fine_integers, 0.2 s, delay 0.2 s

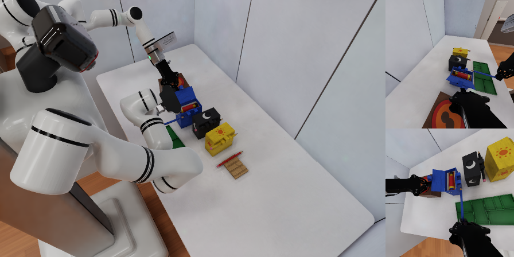R 244 69 94, 21 39 -90, -7 -91 -41, 7. L 401 186 122, 18 -62 -76, -96 -29 0, 0. Camera 66 -501 847, 31 52 -80, 85 -52 0
24429,6939,9450,-27079,1546,-2628,735,40063,18555,12158,21018,-15583,7663,0

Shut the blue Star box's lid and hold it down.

25284,7282,9268,-26995,1410,-2652,0,40337,17931,11438,21004,-15600,7660,0
